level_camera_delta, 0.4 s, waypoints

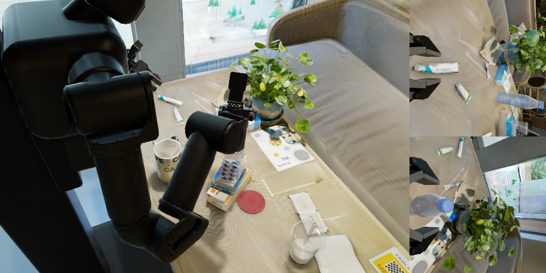R 106 663 799, 19 50 85, 98 0 -22, 70. L -208 830 1173, 79 50 -35, -41 0 -91, 36. Camera 899, 0 70 72, 100 0 0

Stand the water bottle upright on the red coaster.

R511529550500500500501 L499500500500500500499
